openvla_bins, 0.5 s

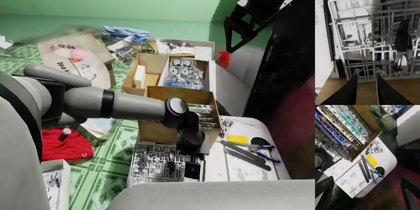R 206 -160 378, -1 45 89, 75 -58 30, 89. L 114 175 562, 2 64 77, -99 -12 12, 25. Base. Camera 615, -1 -69 -72

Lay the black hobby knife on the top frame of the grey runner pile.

128 128 128 128 128 128 252 187 131 151 146 142 139 66 128 128 128
